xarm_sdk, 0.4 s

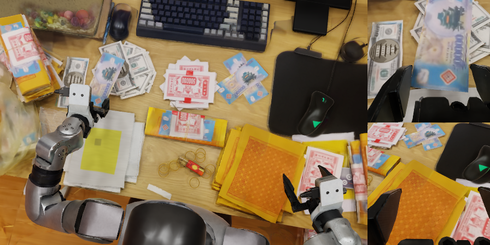R 174 -268 164, 75 35 -57, 40 -92 -4, 81. L 277 269 78, 74 -1 -68, 0 -100 1, 62. Camera 80 -8 944, 20 4 -98, 19 -98 0
right.set_servo_cartesian([173.7, -268.1, 164.4, -176.2, -55.2, 20.3])
right.set_gripper_position(850)
left.set_servo_cartesian([277.4, 268.6, 78.2, 179.2, -47.3, 0.5])
left.set_gripper_position(647)

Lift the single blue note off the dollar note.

right.set_servo_cartesian([173.7, -268.2, 164.4, -176.2, -55.2, 20.4])
left.set_servo_cartesian([278.3, 271.4, 80.6, 180.0, -47.8, 0.3])
left.set_gripper_position(505)
